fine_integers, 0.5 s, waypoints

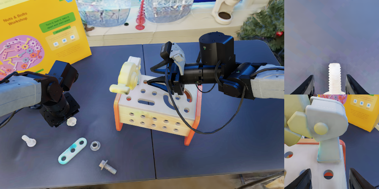R 371 -11 188, 33 87 -36, 94 -33 6, 46. L 354 290 28, 20 13 -97, 58 -81 1, 37. Camera 15 71 631, 55 -8 -83, -12 -99 1
37098,-1101,18761,-17534,-12904,-12575,4621,35430,29046,2783,-29144,-9386,-3541,3741

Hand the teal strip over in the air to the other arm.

37094,-1103,18752,-17543,-12904,-12560,4562,31444,28717,9336,-31478,-5136,-5048,4676
